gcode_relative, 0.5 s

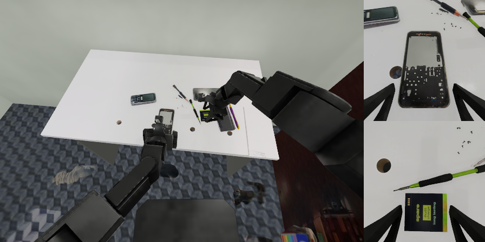R 611 -88 14, -4 48 -88, 100 6 -2, 67. L 523 103 16, 78 -8 -62, -10 -99 0, 85. Base. Camera 220 27 632, 50 0 -87, 0 -100 0

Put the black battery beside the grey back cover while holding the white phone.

T1 G91 G1 X-0.3 Y3.7 Z-0.3 A0.9 B-0.3 C0.1 S68.9
T2 G91 G1 X0.0 Y0.0 Z0.0 A0.0 B0.0 C0.0 S85.9
